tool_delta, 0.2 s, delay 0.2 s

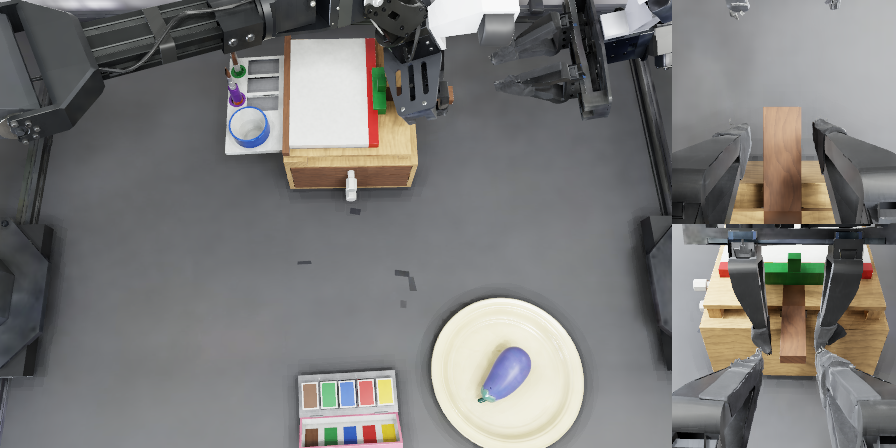R 181 528 350, -95 31 -2, -2 1 100, 29. L 118 579 350, 48 87 1, 2 0 -100, 35. Camera 679, -1 95 30, 100 1 0

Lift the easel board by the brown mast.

R500500500500500500501 L500500501500500501495
